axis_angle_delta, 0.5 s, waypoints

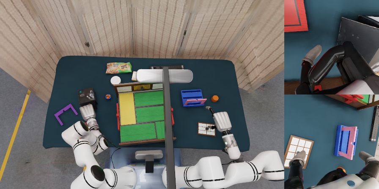R 314 -376 182, 47 27 -84, 84 15 52, 103, tips 13 67 146, 6 162 148, -8 77 94, -25 82 77, -43 75 77. L 407 364 45, 32 -17 -93, 91 33 25, 44, tips 22 91 123, 44 128 144, 34 76 79, 51 74 70, 61 80 51. Camera 15 45 1238, 40 -2 -92, -3 -100 1

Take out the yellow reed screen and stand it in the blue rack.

left position: 1.1 -7.0 6.1; rotation: -0.22 -0.15 -0.96 13.3; gripper: 3.4; thumb: -0.1 0.1 -0.2; index: 0.0 -0.5 -0.1
